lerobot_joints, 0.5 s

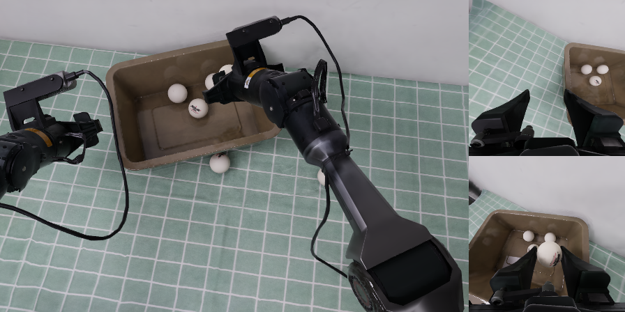R joints 32 137 -124 9 38 -5, 533 57 134, 53 44 -73, 57 -82 -9, 39. L joints 0 89 -53 4 23 -30, 389 305 136, 57 6 -82, 37 -91 20, 62. Camera 131 -9 753, 37 6 -93, 13 -99 -1
{"right_j1.pos": 32.2, "right_j2.pos": 137.1, "right_j3.pos": -124.3, "right_j4.pos": 8.6, "right_j5.pos": 38.3, "right_j6.pos": -5.2, "right_grip.pos": 39, "left_j1.pos": 0.1, "left_j2.pos": 89.0, "left_j3.pos": -52.9, "left_j4.pos": 3.6, "left_j5.pos": 23.0, "left_j6.pos": -29.7, "left_grip.pos": 62}

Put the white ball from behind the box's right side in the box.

{"right_j1.pos": 37.7, "right_j2.pos": 140.9, "right_j3.pos": -127.1, "right_j4.pos": 2.4, "right_j5.pos": 36.6, "right_j6.pos": 3.6, "right_grip.pos": 34, "left_j1.pos": 0.1, "left_j2.pos": 88.9, "left_j3.pos": -52.9, "left_j4.pos": 3.4, "left_j5.pos": 22.9, "left_j6.pos": -29.7, "left_grip.pos": 62}
